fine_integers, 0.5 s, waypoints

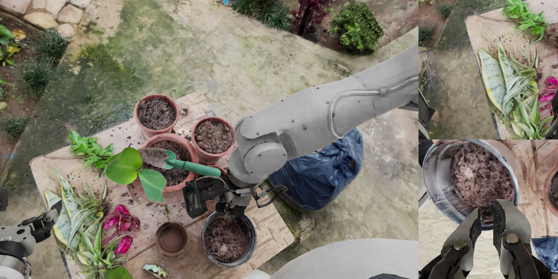R 264 -39 167, -25 22 -94, 91 -28 -31, 11. L 452 345 229, 79 -23 -58, -27 -96 1, 121. Camera 191 177 890, 32 -33 -89, -47 -87 15
26370,-3898,16696,-22806,-16381,1130,1122,45228,34550,22916,26494,-3573,13717,12060

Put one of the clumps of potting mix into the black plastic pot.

23389,-2477,16484,-21870,-16728,827,0,45228,34550,22916,26494,-3573,13717,12060
